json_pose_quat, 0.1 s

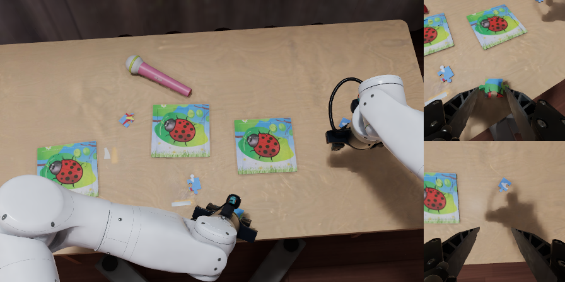R 437 -367 103, 6 -7 -100, -5 -100 7, 57. L 322 -78 34, 43 -23 -87, -48 -88 -1, 49. Camera 90 -11 1091, 37 -4 -93, -10 -99 0
{"right": {"position": [0.437, -0.367, 0.103], "rotation": [0.033, 0.999, -0.023, 0.031], "gripper": 0.057}, "left": {"position": [0.322, -0.078, 0.034], "rotation": [0.061, 0.937, -0.242, 0.245], "gripper": 0.049}}

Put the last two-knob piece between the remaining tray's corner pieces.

{"right": {"rotation": [0.034, 0.999, -0.023, 0.030], "gripper": 0.058}, "left": {"position": [0.313, -0.078, 0.030], "rotation": [0.063, 0.938, -0.245, 0.237]}}
